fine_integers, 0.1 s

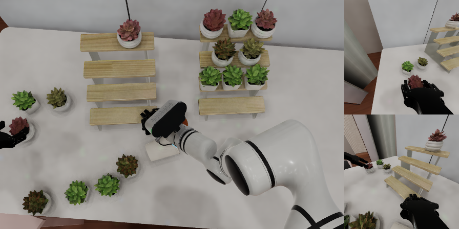R 432 55 56, 55 55 -63, 71 -70 0, 7. L 387 421 69, 68 -18 -71, -26 -97 0, 64. Camera 150 -3 850, 34 -2 -94, -1 -100 2
43237,5511,5648,-23756,-9895,-11272,674,38720,42055,6943,27914,-3698,11594,6353

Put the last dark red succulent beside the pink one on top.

42593,5051,4875,-23969,-9950,-10991,728,39532,41633,5974,27901,-3681,11567,5975
